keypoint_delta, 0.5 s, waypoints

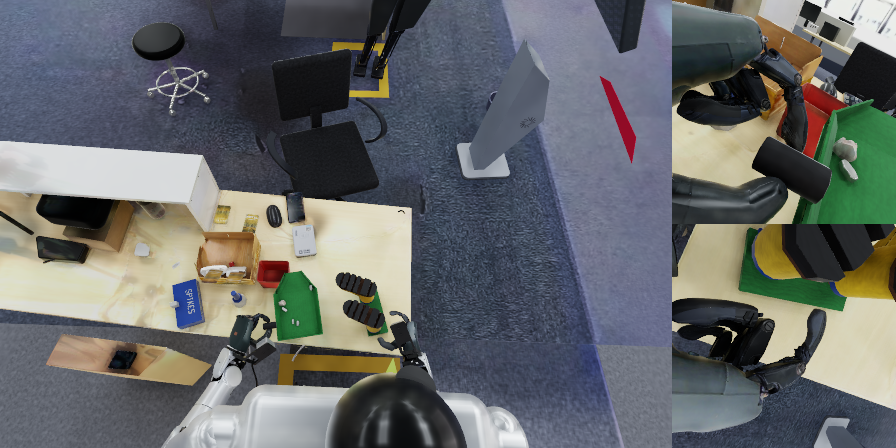R 192 1221 245, -81 43 40, 45 1 90, 65, tips 23 81 132, 2 173 141, -23 94 76, -48 99 82, -69 120 74. L -198 1237 248, 73 55 41, 15 46 -88, 21, tips 20 -65 80, 9 -133 136, -18 -101 65, -33 -120 76, -54 -128 64. Camera 1357, 2 89 45, 100 -2 0

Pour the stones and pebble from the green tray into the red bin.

R500500500498500496502500504i500499500m500500500r500500500 L437486500491501511496523475i500500500m500500500
